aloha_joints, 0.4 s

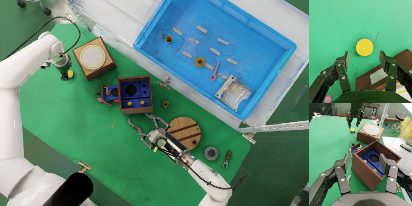R joints 84 -43 -43 66 -56 -81 5, 401 -23 280, 9 91 -41, 99 -3 14, 62. L joints -116 49 111 -46 81 77 148, 388 446 56, -6 11 -99, 86 50 0, 61. Camera 329 -141 1539, 13 10 -99, 60 -80 0
[-2.021, 0.854, 1.940, -0.802, 1.417, 1.351, 2.580, 0.66, 1.468, -0.752, -0.759, 1.149, -0.976, -1.412, 0.081, 0.67]

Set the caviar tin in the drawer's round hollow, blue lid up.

[-1.956, 0.870, 1.938, -0.754, 1.415, 1.297, 2.605, 0.66, 1.471, -0.752, -0.760, 1.146, -0.975, -1.412, 0.079, 0.66]
